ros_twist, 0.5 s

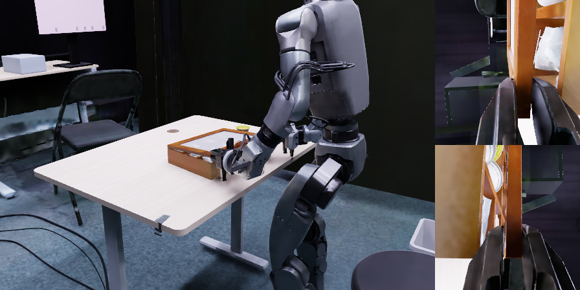R 191 -42 71, 77 63 -7, 9 0 100, 10. L 210 187 71, 94 -32 -13, -12 4 -99, 11. Camera -450 1014 470, 58 -75 -33, -79 -61 0

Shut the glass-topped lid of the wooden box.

right_twist: {linear: {x: 0.023, y: -0.011, z: 0.009}, angular: {x: 0.01, y: -0.02, z: -0.10}}
right_gripper: {position: 0.000}
left_twist: {linear: {x: 0.001, y: 0.000, z: 0.000}, angular: {x: -0.01, y: 0.00, z: 0.00}}
left_gripper: {position: 0.000}
